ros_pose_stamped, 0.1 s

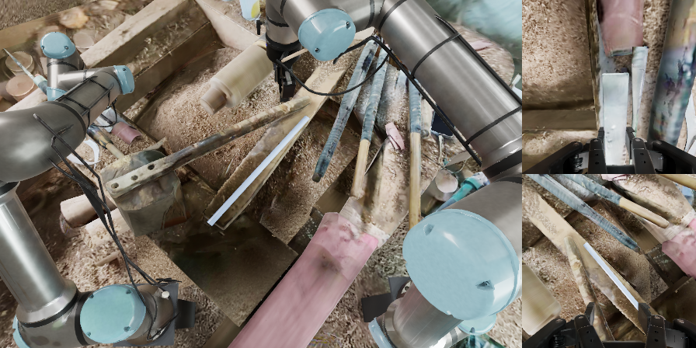R 500 -2 347, 0 0 -100, -99 -16 0, 60. L 712 653 68, 19 21 -96, -76 65 -1, 30. Camera -17 48 968, 42 1 -91, -2 -100 -2
right_pose: {position: {x: 0.4996, y: -0.0023, z: 0.3467}, orientation: {x: 0.761, y: -0.648, z: 0.002, w: 0.001}}
right_gripper: {position: 0.0599}
left_pose: {position: {x: 0.7123, y: 0.6528, z: 0.0675}, orientation: {x: -0.412, y: 0.899, z: 0.058, w: 0.134}}
left_gripper: {position: 0.0295}

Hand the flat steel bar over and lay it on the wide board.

right_pose: {position: {x: 0.4996, y: -0.0023, z: 0.3467}, orientation: {x: 0.761, y: -0.648, z: 0.003, w: 0.001}}
right_gripper: {position: 0.0601}
left_pose: {position: {x: 0.7121, y: 0.6528, z: 0.0227}, orientation: {x: -0.413, y: 0.899, z: 0.058, w: 0.133}}
left_gripper: {position: 0.0002}
